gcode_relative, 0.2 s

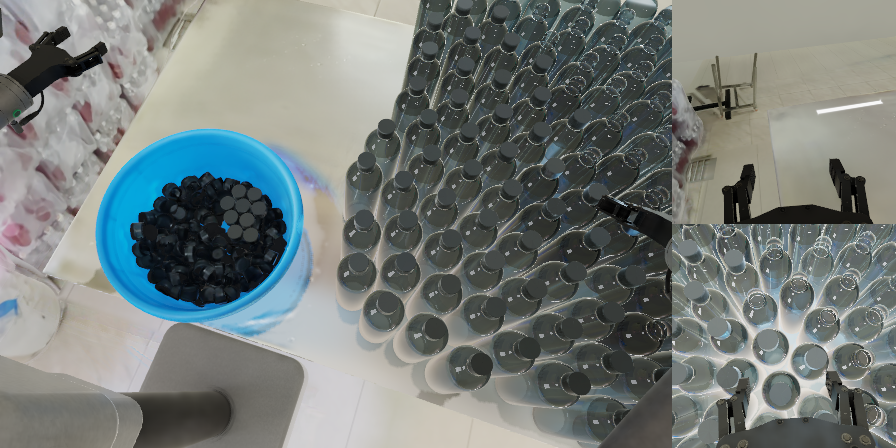R 476 -660 297, 63 -5 -78, -6 -100 1, 71. L 574 222 231, 97 -15 -21, -15 -99 0, 72. Camera 169 -362 799, 34 12 -93, 29 -96 -1

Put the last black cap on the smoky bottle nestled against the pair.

T1 G91 G1 X-3.0 Y4.8 Z2.5 A-0.1 B-0.3 C1.4 S71.9
T2 G91 G1 X0.0 Y0.0 Z0.0 A0.0 B0.0 C0.0 S72.4
